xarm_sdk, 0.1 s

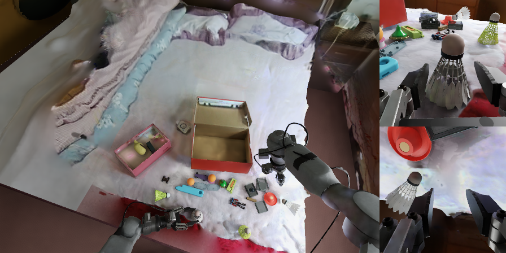R 545 -276 109, -9 -39 -92, 98 11 -15, 40. L 282 83 62, 48 -85 -21, -85 -52 13, 52. Camera 105 58 1078, 53 16 -83, 29 -96 0
right.set_servo_cartesian([544.9, -275.8, 109.3, -170.9, 21.7, 99.8])
right.set_gripper_position(335)
left.set_servo_cartesian([281.9, 82.7, 61.6, 149.6, -75.6, -29.1])
left.set_gripper_position(441)

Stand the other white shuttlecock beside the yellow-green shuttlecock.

right.set_servo_cartesian([533.4, -282.3, 107.3, -170.5, 20.9, 98.0])
right.set_gripper_position(382)
left.set_servo_cartesian([277.1, 107.8, 81.2, 144.4, -74.4, -31.7])
left.set_gripper_position(453)
